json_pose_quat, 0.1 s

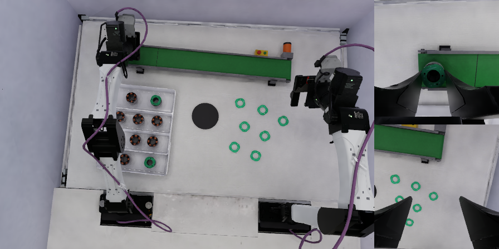R 418 -307 209, 63 4 -78, 9 -100 2, 93. L 595 319 81, 64 -3 -77, -5 -100 0, 42. Camera 159 77 1064, 15 1 -99, 5 -100 0
{"right": {"position": [0.418, -0.307, 0.209], "rotation": [0.007, -0.942, -0.044, -0.333], "gripper": 0.093}, "left": {"position": [0.595, 0.319, 0.081], "rotation": [0.007, 0.939, -0.022, 0.342], "gripper": 0.042}}

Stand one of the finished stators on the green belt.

{"left": {"position": [0.594, 0.320, 0.077], "rotation": [0.007, 0.942, -0.022, 0.335], "gripper": 0.056}}
